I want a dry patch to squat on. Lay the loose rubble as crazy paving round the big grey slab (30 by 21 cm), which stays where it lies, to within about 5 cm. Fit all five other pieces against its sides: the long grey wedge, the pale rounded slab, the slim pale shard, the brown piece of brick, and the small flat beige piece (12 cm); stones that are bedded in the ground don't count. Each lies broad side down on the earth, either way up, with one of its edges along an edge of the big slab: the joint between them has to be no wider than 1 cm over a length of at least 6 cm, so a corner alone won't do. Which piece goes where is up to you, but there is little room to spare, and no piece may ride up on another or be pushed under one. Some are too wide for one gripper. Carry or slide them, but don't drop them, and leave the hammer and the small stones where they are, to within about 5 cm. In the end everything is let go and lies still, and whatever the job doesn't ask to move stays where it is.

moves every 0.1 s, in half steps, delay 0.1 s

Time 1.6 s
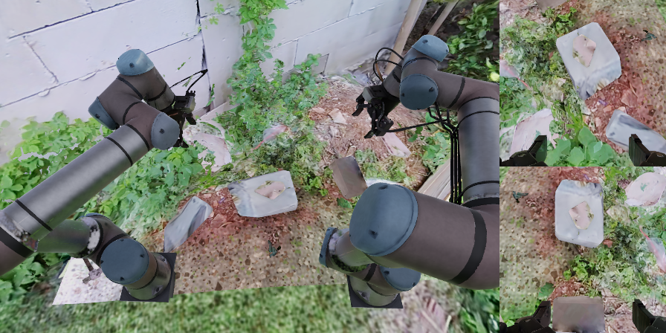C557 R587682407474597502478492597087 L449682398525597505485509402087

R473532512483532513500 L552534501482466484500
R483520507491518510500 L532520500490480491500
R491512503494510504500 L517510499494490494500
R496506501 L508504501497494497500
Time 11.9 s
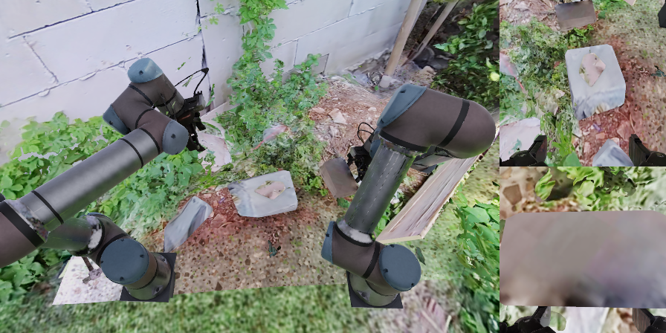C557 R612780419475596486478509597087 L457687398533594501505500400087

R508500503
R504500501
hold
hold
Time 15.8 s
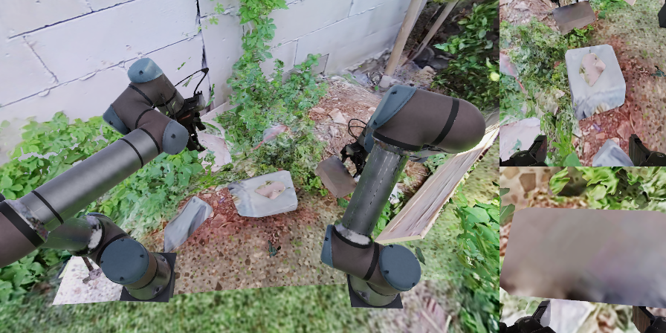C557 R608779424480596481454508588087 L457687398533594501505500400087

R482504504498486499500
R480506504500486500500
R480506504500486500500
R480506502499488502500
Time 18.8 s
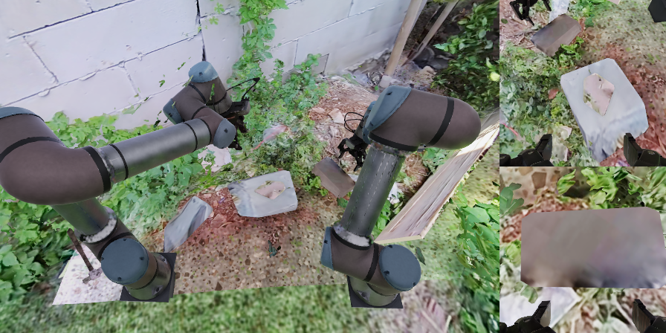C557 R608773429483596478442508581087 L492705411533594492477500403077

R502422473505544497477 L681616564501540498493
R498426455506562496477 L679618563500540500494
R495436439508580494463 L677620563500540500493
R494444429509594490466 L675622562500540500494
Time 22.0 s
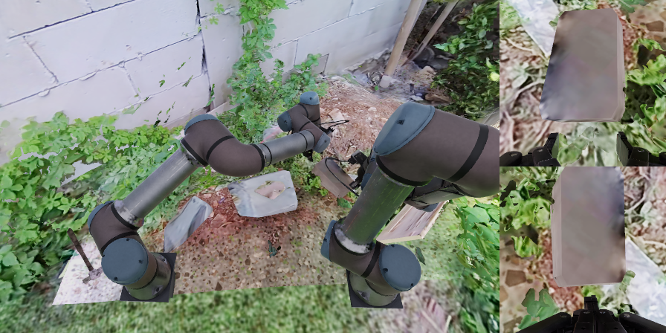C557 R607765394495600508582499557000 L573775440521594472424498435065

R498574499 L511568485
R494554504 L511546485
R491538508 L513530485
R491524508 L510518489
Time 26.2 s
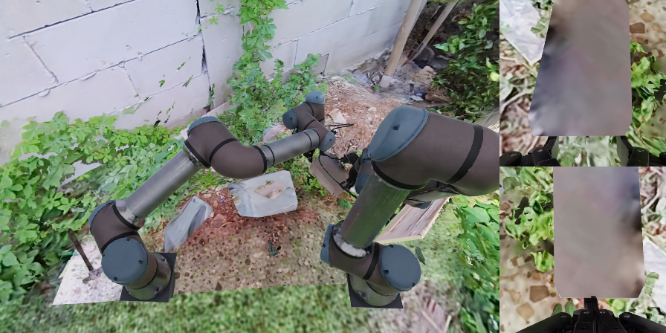C557 R598764392492600505588504547000 L573772436514594469418493443065

R407494482496532511500 L468498481491534508500
R406494484496534511500 L469498479493534508500
R406496484498534512500 L469500479493536508500
R408496484499534510500 L470500477492536510500
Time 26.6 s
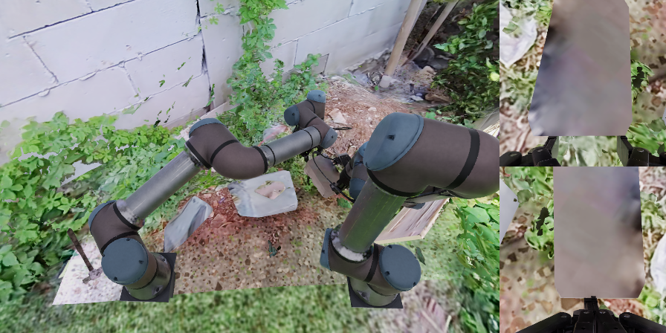C557 R586764388488599503594510533000 L568772435505593464410488457065

R408498486499534510500 L470502475492536510500
R410498487499534510500 L470504475492536510500
R411500488499532510500 L471506474494534511500
R413500488501532511500 L471506472494534511500
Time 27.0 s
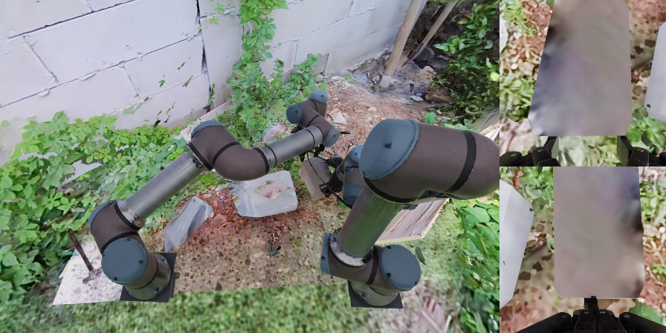C557 R575764385485599503597515518000 L563773434495593462406484471065

R425502492501528511500 L475508473495530509500
R432502494501526509500 L479506474495526509500
R449502500502520507500 L485504476496520507500
R461500502503514505500 L490504478496514505500
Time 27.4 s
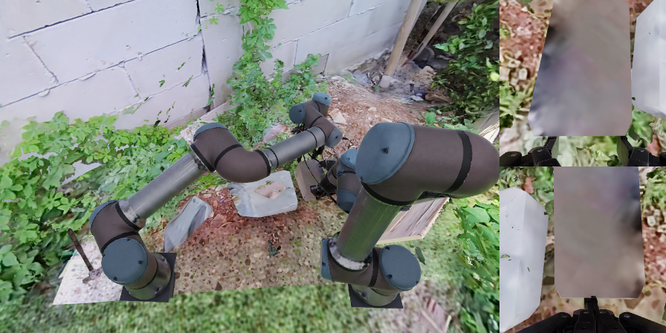C557 R565765383481598504598519506000 L560774433487592462404479483065

R477500507503508503500 L496502480497510503500
R487498508 L499500483497506501500
R492498510 L501498484
R496496511 L503498484
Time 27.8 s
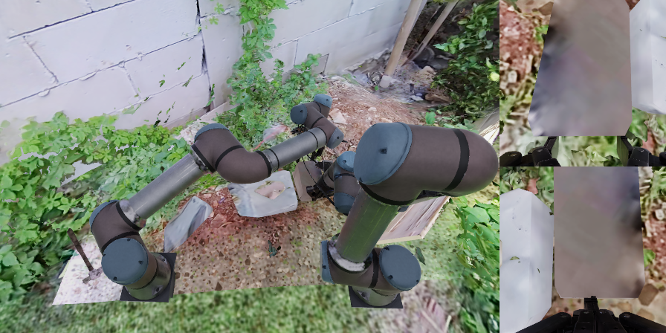C557 R562765382480598505598520502000 L558775432484591463403478487065

R498496512 L505496485
R500496513 L506492487
R500496513 L506492487
R500496513 L506492487
R500496513 L507494485
R500496513 L505494485
R500496513 L505494485
R500496513 L505496485
R500496513 L505494485
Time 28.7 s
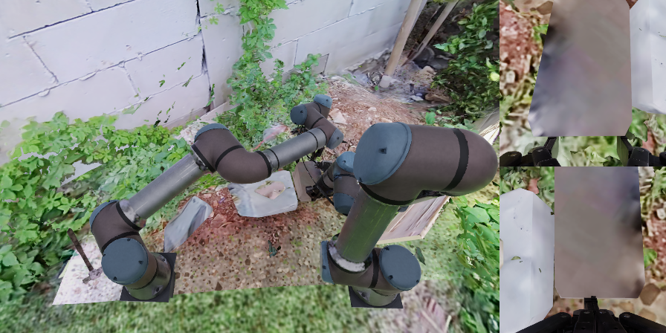C557 R561766382480598505598520501000 L558775432484591463403478488065

R502496513 L507492485
R502496513 L507492485
R502496513 L507494485
R502496513 L505496485
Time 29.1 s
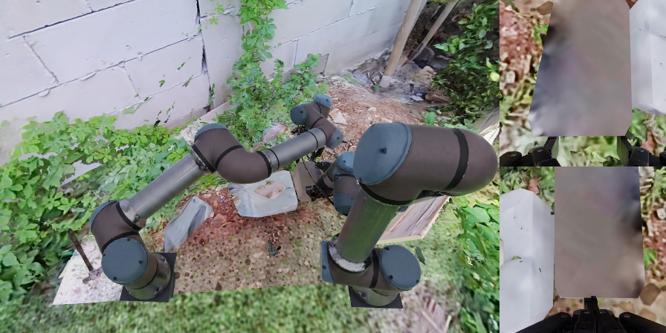C557 R561766382480598505598520501000 L558775432484591463403478488065

R502496513 L505496485
R500496513 L505496485
R500496513 L507494485
R500496513 L507492485
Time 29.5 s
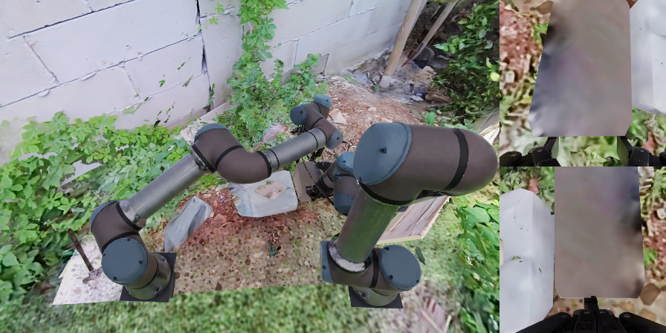C557 R561766382480598505598520501000 L558775432484591463403478488065

R502496513 L507494485
R500496513 L505496485
R500496513 L505496485
R496500511 L501500484
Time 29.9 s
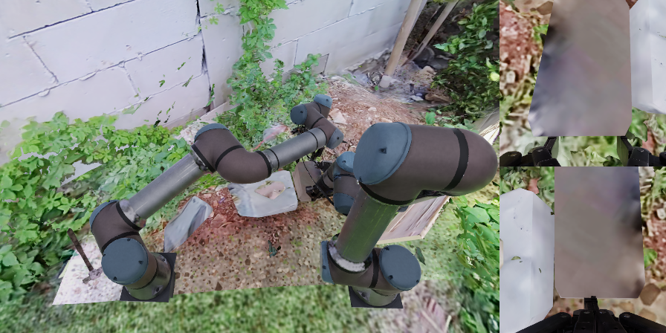C557 R561766382480598505598520501000 L558775432484591463403478488065

R491504510 L497502484
R489510509 L495508484
R486516510 L493512483
R490516511 L497512484
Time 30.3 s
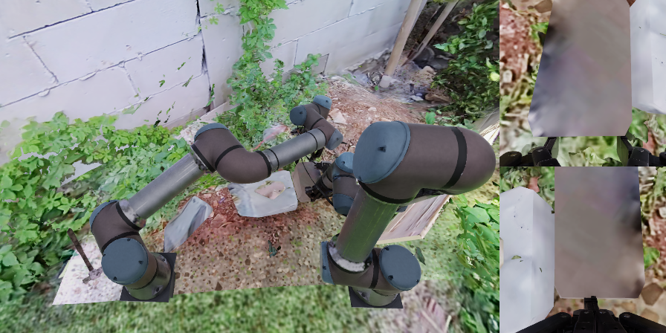C557 R560767381480598505598520501000 L557776432483591463403477488065

R494516511 L499512485
R496514511 L502510486
R498512512 L504508487
R500510513 L504506487
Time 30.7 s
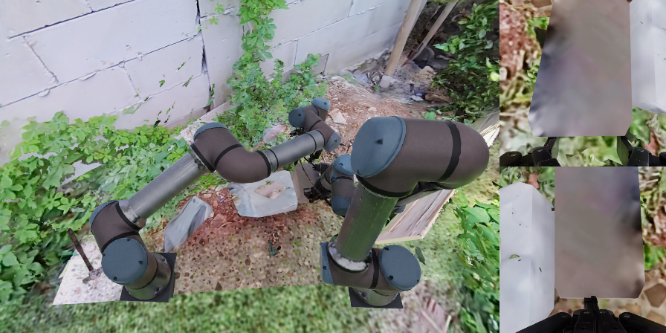C557 R559769381480598505598520501000 L556778431483591463403478488065

R500510513 L507508485
R502510513 L507510485
R504508514 L507510485
R504508514 L509510486
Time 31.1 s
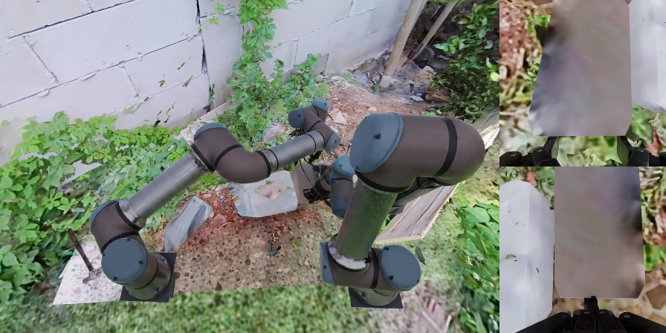C557 R559770381480598505598520501000 L556779432484591463403478488065

R500500500500500500500 L500500500500500500500
R500500500 L500500500
hold
R496490499
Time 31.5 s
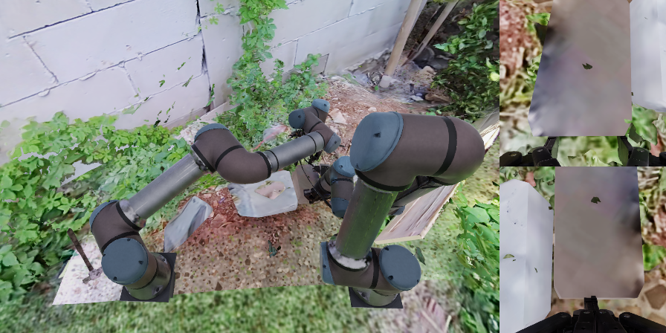C557 R560771381480598506598520501000 L557781431483591463403477488065

R496490499 L500494500
R496492499 L500494500
R498494499 L502494501
L502496501
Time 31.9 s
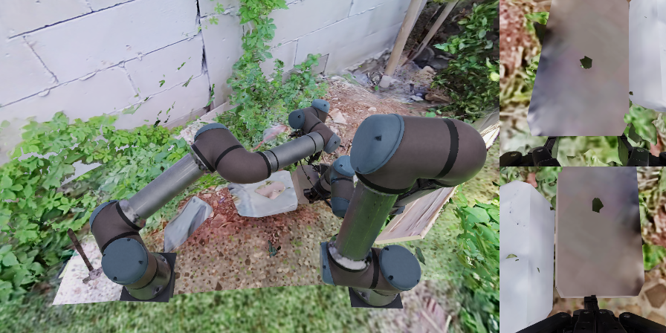C557 R560770381480598506598520501000 L556781431483591463403477488065

L502496501
L502496501
L502496501
L502496501
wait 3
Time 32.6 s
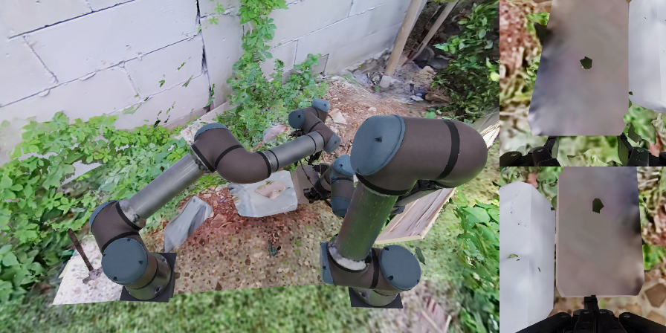C557 R559769381480598505598520501000 L557780431483591463403478488065

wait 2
R499500496 L499500502
R501498492 L498500506
R500496487 L498500512
R500494481 L496500518
R501494485 L496490518
R502496488 L496480518
R501498492 L498450514
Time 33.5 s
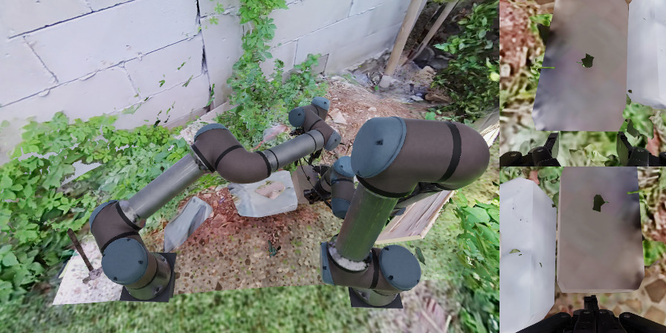C557 R559769379480598505598520502000 L557778433484592463403478488065

R501498496 L497424509
L477410480498498499500
L457400452499494497500
L426402412497492495491
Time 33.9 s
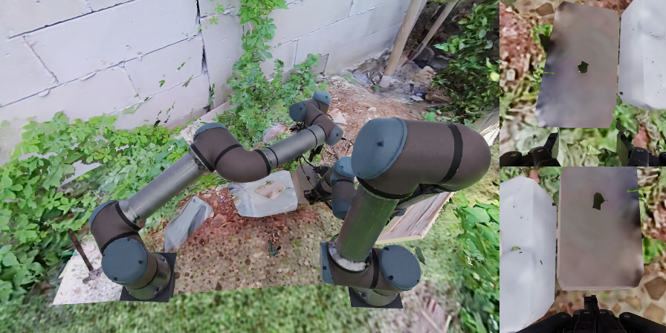C557 R559768379480598505598520502000 L557770433484591463403478488065

L399410380498488493491
L375420355497486491485
L359430342497484491485
R503488499 L345440337497482489484
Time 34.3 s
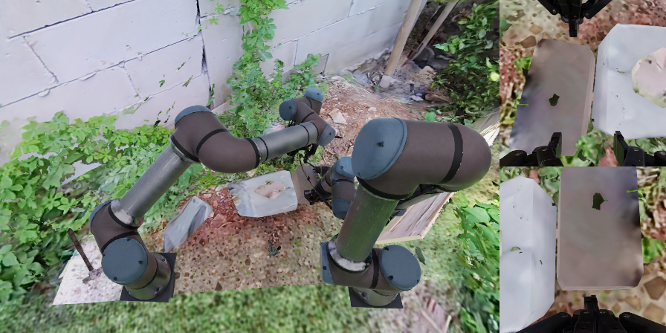C557 R559768379480598505598520502000 L549760423488591461403480484059

R503476499 L340448335497482489487
R504444501 L331456341498482487484
R504418501 L326462344498482487486
R476404496501494498514 L318468351498480487484
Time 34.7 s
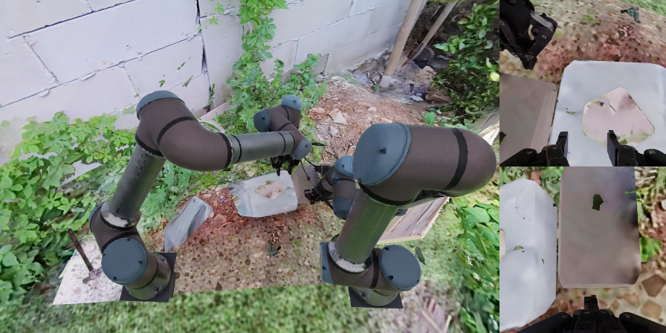C557 R560765378480598505598520501000 L528751402496591460404486476044

R446398491501488496505 L311474359498480487486
R396410478503480492515 L302480371499478485483
R356422469504472489515 L297486380499478485485
R323440462504466487516 L290494395499476485482
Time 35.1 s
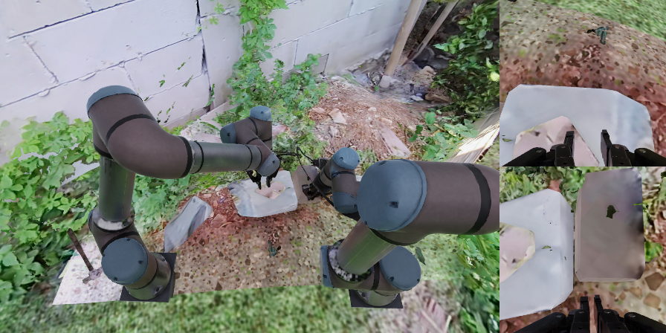C557 R554754377481598505598519506008 L507747385506591459405492468030

R303456458505462485516 L287500406499476485483
R291470456507460485523 L281508423499474483480
R286482452507460485519 L276516439499474483483
R282492451507460485523 L273524459499474483484
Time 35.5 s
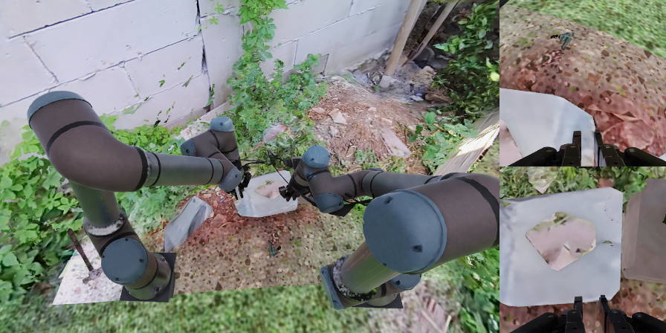C557 R532748373486599504597513521023 L481746374516590460409498459014

R280498451507460485520 L273530473499476483487
R279506450509458486523 L272536494501476484493
R279510450509458486519 L274542509502476482500
R279514450509458486522 L277548530502476482500
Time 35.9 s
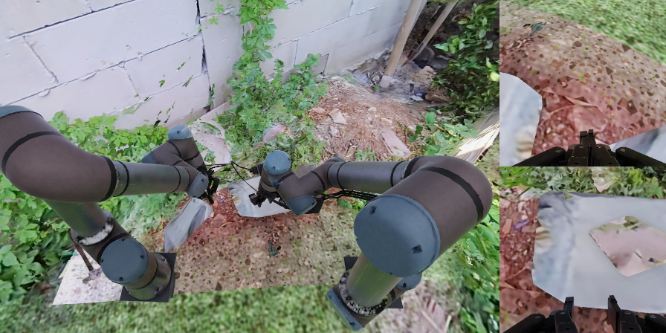C557 R506747368491599505593506537042 L454749371527588462414504450001

R279516450511458487519 L281552543501476484500
R280520451511460487514 L297554553502478486500
R280522451511460487511 L312554558502480486500
R280524451513460487506 L352546552501484490500
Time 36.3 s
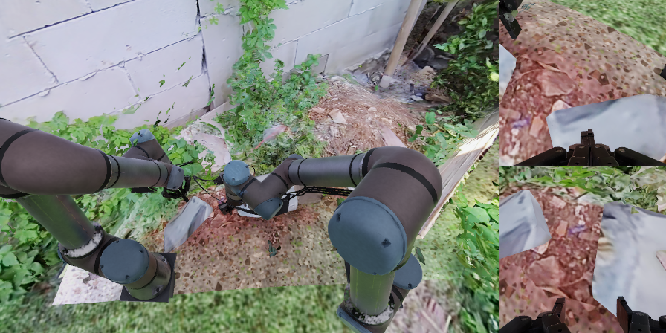C557 R479749362496600508585499553061 L429755376537586466420511441000

R280526451513460487500 L384538544501488492500
R296526454512462489500 L424526527499492496500
R310526456511464491500 L454518517
R349522465509470492500 L475512506
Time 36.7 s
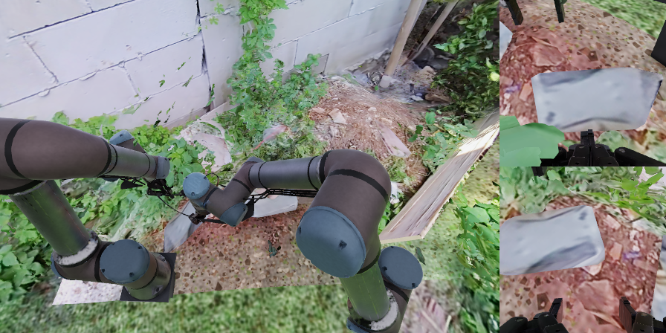C557 R454751357499599513575492566064 L414759382542585469424515437000

R383518472508478494500 L487508502
R424514481505486497500 L492506499
R456510487503492499500 L494504498
R477506494 L496504499
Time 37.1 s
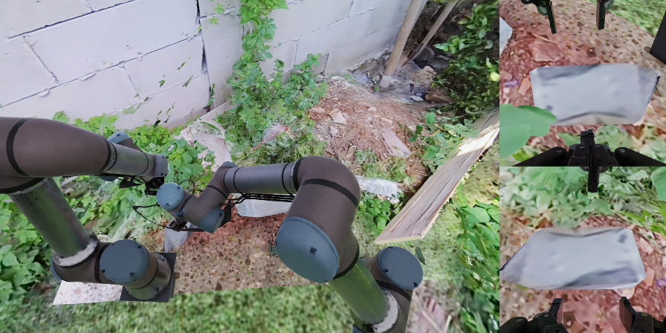C557 R438753354500599516567488573064 L412760383543585469425515436000

R489504496 L496504499
R494504498 L498502499
R496504499 L499502497
R498504499
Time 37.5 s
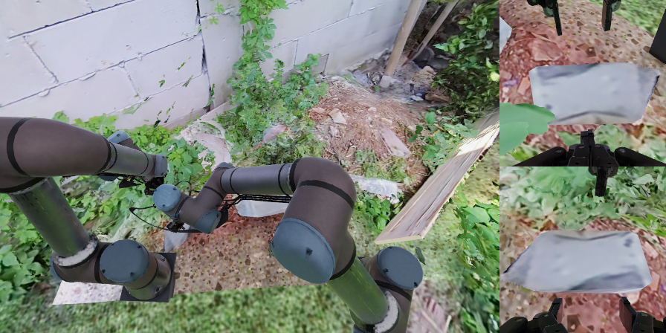C557 R436754353500599516566488574064 L411760383543585469424515436000

R499502497
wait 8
R504518499501500498500 L504520499
R509536499 L509538499503500499500
R518572497501500496500 L518572497503500497500
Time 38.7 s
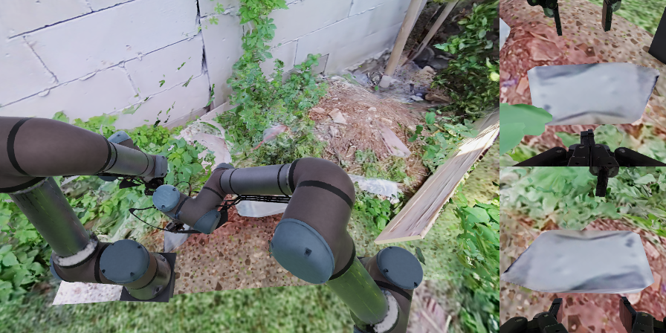C557 R436754353500599516566488574064 L411761382543585469424515436000

R527602496502500494500 L527600494504500495500
R527612496 L532608494
R527612496 L533608490
R519592500 L530586487
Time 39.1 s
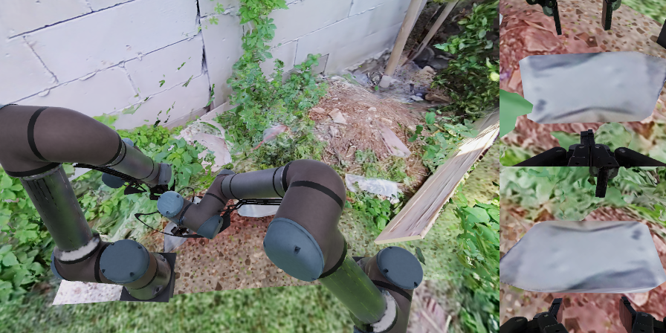C557 R438763353502599517566486574064 L414769382544585470424516437000

R511574504 L528566484
R504552508 L525544483
R501538511 L521528482
R499524510 L515516486
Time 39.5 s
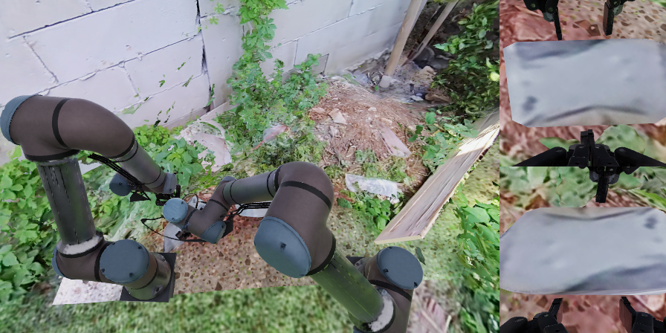C557 R440773352502598517566486574064 L417779380544585470425517437000

R497514509 L512508489
R495506509 L507504492
R495502509 L506500494
R496500507 L504500493
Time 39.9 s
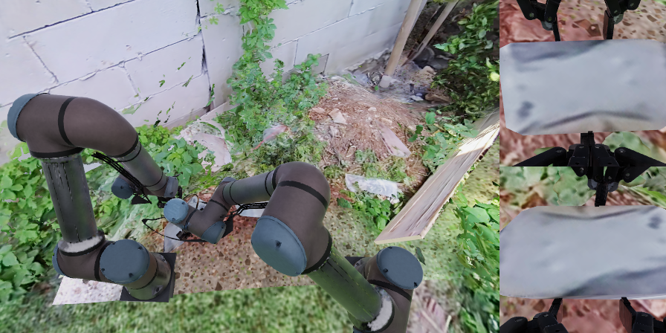C557 R440776353503599517566486574064 L419781379544585470425517437000

R496498507 L504498495
R496494507 L504494495
R494488506 L504490495
R491476510 L503478497
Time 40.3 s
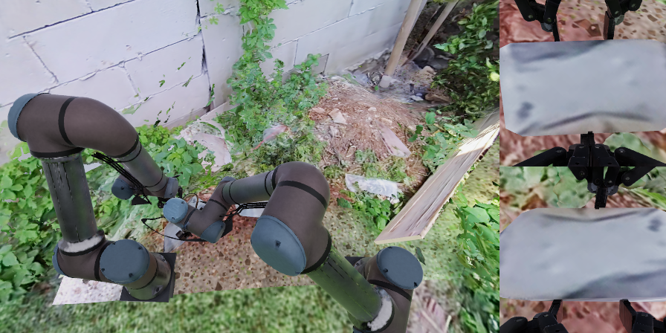C557 R440776354503599517566485574064 L419781378544585471425517437000

R488464511 L501470496
R484440511 L499448496
R481418513 L497428497
R479418512 L495428496
